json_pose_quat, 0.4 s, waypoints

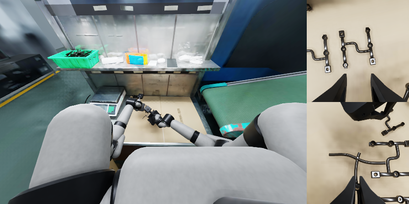R 486 102 60, 54 52 -66, 78 -61 16, 5. L 589 179 62, 56 -13 -82, -24 -97 -1, 29. Base. Camera 65 60 661, 71 1 -71, 0 -100 -1
{"right": {"position": [0.486, 0.102, 0.060], "rotation": [0.114, -0.803, -0.428, -0.398], "gripper": 0.005}, "left": {"position": [0.589, 0.179, 0.062], "rotation": [0.033, 0.946, -0.118, 0.298], "gripper": 0.029}, "base": [0.000, 0.000, 0.000]}

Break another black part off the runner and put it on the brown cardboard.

{"right": {"position": [0.463, 0.111, 0.057], "rotation": [0.056, -0.791, -0.438, -0.424], "gripper": 0.000}, "left": {"position": [0.564, 0.161, 0.082], "rotation": [0.051, 0.939, -0.205, 0.270], "gripper": 0.030}}
